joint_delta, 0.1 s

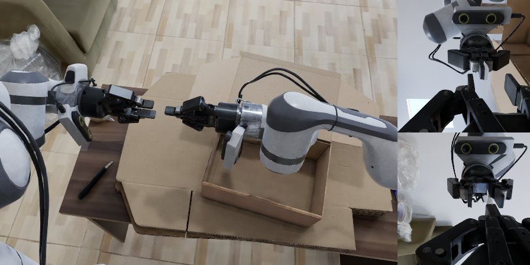R joints -46 89 90 -136 26 180 -26, 446 173 316, 1 100 0, 0 0 100, 1. L joints 25 10 0 -132 -70 75 54, 444 222 315, -1 -100 -1, 0 1 -100, 42. Camera 59 49 966, 46 6 -89, 14 -99 0

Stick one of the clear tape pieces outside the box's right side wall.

R433421508461522466540499 L526531522539531464503499
